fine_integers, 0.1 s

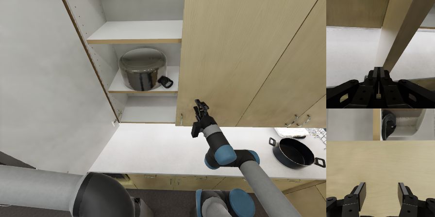R 396 -119 660, 98 19 0, 0 0 100, 45. L 80 606 653, 71 -30 -64, -22 -96 20, 1. Camera -83 62 1161, 68 0 -73, -3 -100 -2
39629,-11885,65961,11127,13502,13474,4474,7964,60646,65340,26168,-1695,11531,103

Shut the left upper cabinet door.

39628,-11885,65964,11130,13501,13469,4511,9119,62596,64663,24712,-451,11860,2
